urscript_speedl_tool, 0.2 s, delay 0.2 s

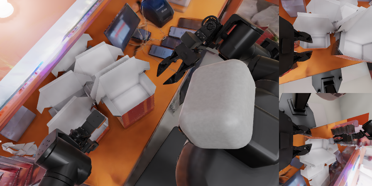R 87 735 382, -62 70 -36, -58 -10 81, 35. L -199 871 180, 4 96 29, 76 16 -64, 35. Camera 1032, 0 92 40, 100 0 0

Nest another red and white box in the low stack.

speedl(in_tool([-0.001, -0.002, 0.000, 0.00, 0.00, 0.00]), a=5) # right
rq_move(157) # right
speedl(in_tool([-0.047, -0.006, 0.021, 0.02, 0.00, 0.01]), a=5) # left
rq_move(155) # left
